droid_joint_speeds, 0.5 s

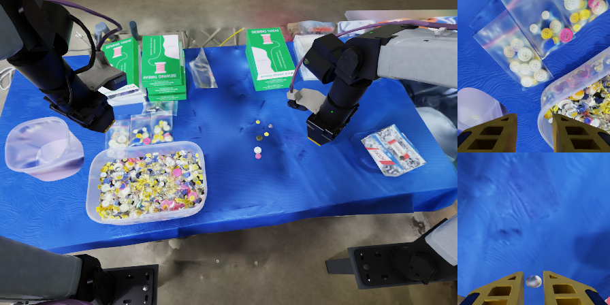R joints 25 105 74 -62 0 -17, 288 -178 63, -5 -3 -100, 67 -75 -1, 10. L joints 2 96 78 -69 3 35, 312 311 127, 5 -5 -100, -55 -84 2, 23. Camera 16 84 552, 44 -7 -89, -8 -100 4

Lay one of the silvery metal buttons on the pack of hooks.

[-0.24, -0.18, -0.18, 0.00, 0.01, -0.10, 1.00, -0.44, 0.09, 0.07, 0.05, -0.02, -0.31, 0.76]
